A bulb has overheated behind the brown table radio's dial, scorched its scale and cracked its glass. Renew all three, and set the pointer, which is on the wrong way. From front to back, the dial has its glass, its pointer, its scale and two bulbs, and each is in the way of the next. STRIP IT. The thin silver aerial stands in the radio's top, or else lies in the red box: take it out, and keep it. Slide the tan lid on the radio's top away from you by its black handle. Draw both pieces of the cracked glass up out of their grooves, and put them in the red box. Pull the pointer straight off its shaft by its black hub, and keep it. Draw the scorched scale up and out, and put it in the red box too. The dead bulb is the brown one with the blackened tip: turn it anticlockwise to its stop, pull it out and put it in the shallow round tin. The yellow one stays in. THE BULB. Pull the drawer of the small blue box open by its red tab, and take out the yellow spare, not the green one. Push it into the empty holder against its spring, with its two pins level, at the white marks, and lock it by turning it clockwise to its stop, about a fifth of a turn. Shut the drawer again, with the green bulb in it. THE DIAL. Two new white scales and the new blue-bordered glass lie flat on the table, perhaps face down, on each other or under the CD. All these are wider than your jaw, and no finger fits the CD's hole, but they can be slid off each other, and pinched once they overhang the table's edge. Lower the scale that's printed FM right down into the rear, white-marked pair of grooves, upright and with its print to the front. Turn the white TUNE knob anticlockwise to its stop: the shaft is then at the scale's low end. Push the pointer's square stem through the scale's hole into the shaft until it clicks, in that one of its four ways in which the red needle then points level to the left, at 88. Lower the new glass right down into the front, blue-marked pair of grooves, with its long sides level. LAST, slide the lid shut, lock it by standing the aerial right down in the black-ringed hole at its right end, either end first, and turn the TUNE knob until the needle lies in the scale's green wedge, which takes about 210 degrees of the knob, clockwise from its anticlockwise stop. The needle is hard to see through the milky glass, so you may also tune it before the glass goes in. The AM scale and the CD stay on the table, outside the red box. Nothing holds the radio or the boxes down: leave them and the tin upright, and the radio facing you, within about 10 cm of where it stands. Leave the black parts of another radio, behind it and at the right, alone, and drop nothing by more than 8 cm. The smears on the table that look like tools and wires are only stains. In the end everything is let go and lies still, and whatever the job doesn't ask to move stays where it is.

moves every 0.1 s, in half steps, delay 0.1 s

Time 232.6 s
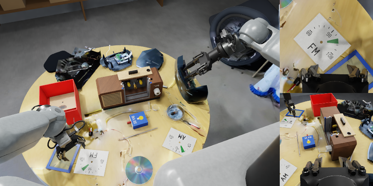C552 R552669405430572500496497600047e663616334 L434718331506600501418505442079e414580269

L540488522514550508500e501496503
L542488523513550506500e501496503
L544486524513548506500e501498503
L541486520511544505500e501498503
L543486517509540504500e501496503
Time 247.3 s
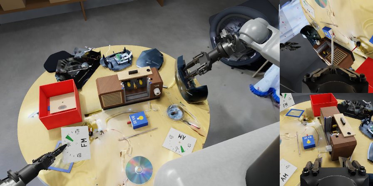C552 R552669405430572500496497600047e663616334 L436676329561534571431568526003e422603205

L551452577492552542498e445420616
L556456571493548541498e458424615
L561466564494546539498e472430612
L558468556496542538498e484434606
L557470554498538534498e491442599
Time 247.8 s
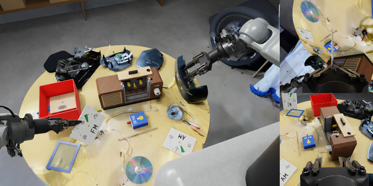C552 R552669405430572500496497600047e663616334 L450666346567563540428543554003e412585233

L553478543498534530498e499450587
L547480538500528524498e504458576
L539488526498522519498e507468560
L529490519498516514498e506476542
L519492513501508507498e505486524
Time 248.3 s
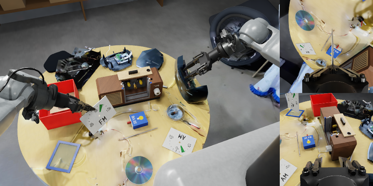C552 R552669405430572500496497600047e663616334 L461662355560577524434530569003e412575250

L507498503e501494507
hold
L501496503
L501496503
hold
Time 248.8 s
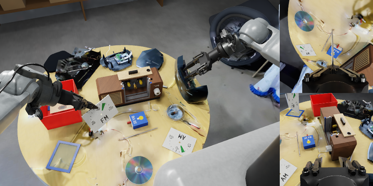C552 R552669405430572500496497600047e663616334 L462662355559577523435529570003e412573254

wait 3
L496500509500502504498e502496514
L491498535502508510498e506490542
L486494572507518518498e514486578
L495488607510524522498e525488612
L518486633512528523498e539496635
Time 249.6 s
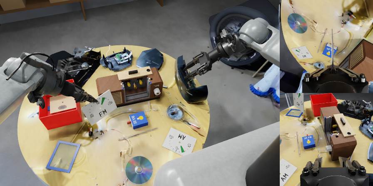C552 R552669405430572500496497600047e663616334 L461661368553582520441519578003e416572268

L549486646515532522498e553510648
L583490648514534517498e567526650
L610496638513534510498e579538644
L623504618511530505498e582548626
L615508590506524501498e578548600
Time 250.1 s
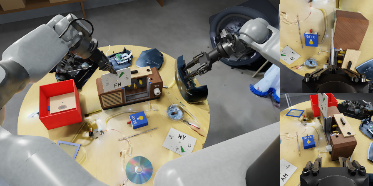C552 R552669405430572500496497600047e663616334 L484659402546587515467502594003e431575300

L595508562503516497498e563542571
L558506537503508497498e538528538
L518504514e514512513
L498502504
L496502500
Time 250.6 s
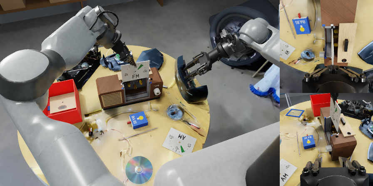C552 R552669405430572500496497600047e663616334 L498660410549586513475500597003e442582313

hold
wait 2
L498508499
L500514500
L500516500
L499516502
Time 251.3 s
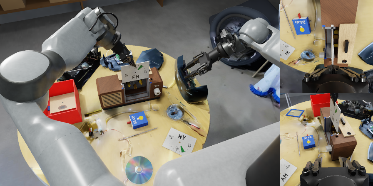C552 R552669405430572500496497600047e663616334 L498662410549586513475500597003e442583313

L499514502
L500508500
L500508500
L500510500
L500512500
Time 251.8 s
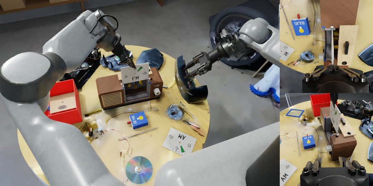C552 R552669405430572500496497600047e663616334 L498664410549586513475500597003e442584313

L500510500
L500506500
L500504500
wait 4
L500522500
L500540500
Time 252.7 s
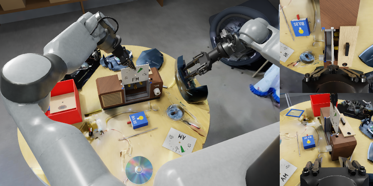C552 R552669405430572500496497600047e663616334 L498666410549586513475500597003e442586313

L500552500
L500550500
L500550500
L500550500
L500548500
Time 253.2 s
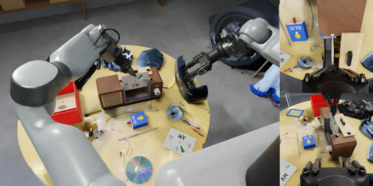C552 R552669405430572500496497600047e663616334 L498680410549586513475500597003e443592315

L498548499
L500546500
L500542500
L500530500
L498520499
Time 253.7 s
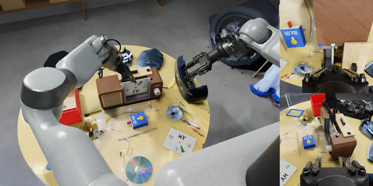C552 R552669405430572500496497600047e663616334 L498690410549586513475500597003e445597316

L500510500500500500514
L500504500500500500513
L500500500500500500510
hold
hold
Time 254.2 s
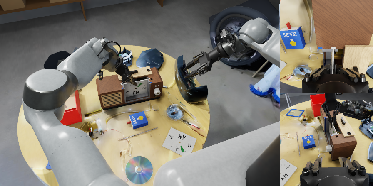C552 R552669405430572500496497600047e663616334 L498692410549586513475500597014e445598316

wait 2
L499482502
L499466502
L499454502500500500514
L499452502500500500514
L502468501501500498509
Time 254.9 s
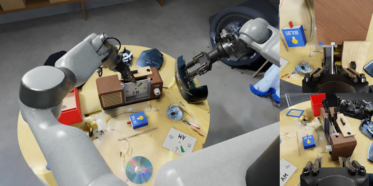C552 R552669405430572500496497600047e663616334 L498685410548587512475500597026e444595316

L502484501
hold
hold
hold
L501498498499498497500e497500497
L502500495497492492500e492504494
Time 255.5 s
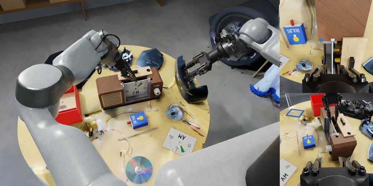C552 R552669405430572500496497600047e663616334 L498683410549586513475500597028e443594314

L504500491496486485500e484510486
L504502486492480479500e477516479
L506502481487476470500e472522475
L504498480485472465500e468524468
L495498482484466462500e463526460
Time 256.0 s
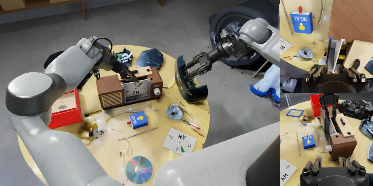C552 R552669405430572500496497600047e663616334 L500682407565574517458516589028e437597309

L488494482480462461500e459528454
L482492481477460457500e457528448
L475488482478458455500e459526445
L462490481475456456500e459524440
L456490481473458457500e462524437
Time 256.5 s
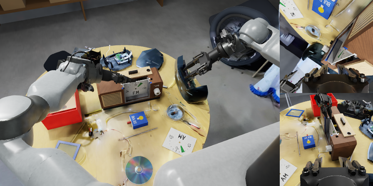C552 R552669405430572500496497600047e663616334 L494678404580549534442552562028e427604296

L451490483475460458500e467522440
L446492483475460458500e469518441
L442496479476464461500e471516441
L444498478478468466500e477512444
L447498481479472469500e481510450
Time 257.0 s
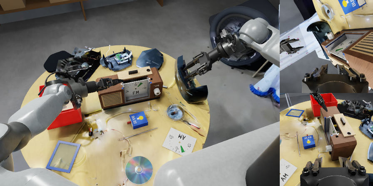C552 R552669405430572500496497600047e663616334 L479675400579529554451583527028e419608282

L456496481482476472500e484508456
L463500484485480478500e487504464
L473500486491486485500e492502474
L486502492495492491500e496502485
L495504496e498502495
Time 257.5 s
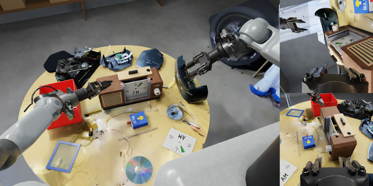C552 R552669405430572500496497600047e663616334 L470673397574522563463592511028e416609273

L501504498
hold
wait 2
L501502498499500497500e500502500
L504502495497498492500e500508496
L508502492496494485500e500514489
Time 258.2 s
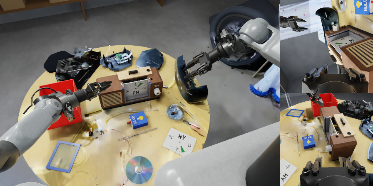C552 R552669405430572500496497600047e663616334 L470674396574521564466594510028e416610271

L508502491493488477500e499520482
L508504486491486470500e500526476
L508506482489484465500e500532470
L503508479487480459500e499534462
L495510476484476456500e500534456
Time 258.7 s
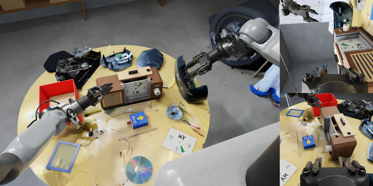C552 R552669405430572500496497600047e663616334 L471674394568506573494600498028e416617265

L491516472482474453500e500534450
L481518468480472452500e502532446
L475524463477470448500e503528443
L466530459475468448500e505526439
L464538453475468448500e506522437
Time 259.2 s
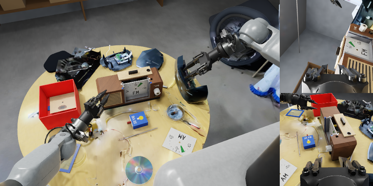C552 R552669405430572500496497600047e663616334 L464680386545495589541590484028e417624252

L459542449475468448500e506516437
L458548442472468449500e506510437
L458550438473468451500e506504437
L462552433473470451500e507500440
L467554431473472453500e505496443
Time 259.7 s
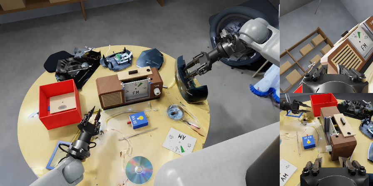C552 R552669405430572500496497600047e663616334 L452693371516505599582555485028e418626237

L470552428475472456500e504490447
L477550429476472459500e503488453
L483548429478476462500e503486458
L488542433478478466500e502484461
L492538440481480470500e502484466
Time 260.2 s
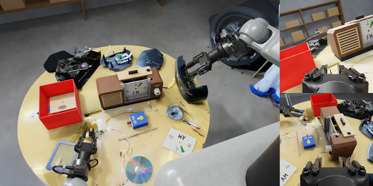C552 R552669405430572500496497600047e663616334 L445707353496525597598520499028e419624225

L499530447483484473500e503484473
L499526452486486476500e501484478
L501518463490488483500e500488485
L503514473492492488500e500492489
L500506485496496494500e501494494
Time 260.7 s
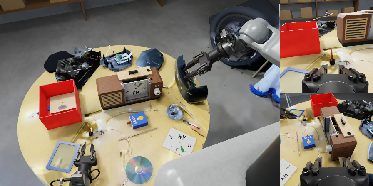C552 R552669405430572500496497600047e663616334 L445714342491537592600501510028e419621220

L498500495e500496496
hold
hold
hold
hold
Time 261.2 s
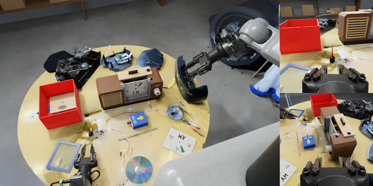C552 R552669405430572500496497600047e663617334 L444714341490538592599500510028e419620219

R497504501e501502498
R494514504504502500500e501504498
R487530510509504500500e500506496
R482546507511504500500e500510496
R478556510513504499500e498514495
R473564506515506500500e499518493
R464566502517508501500e497520492
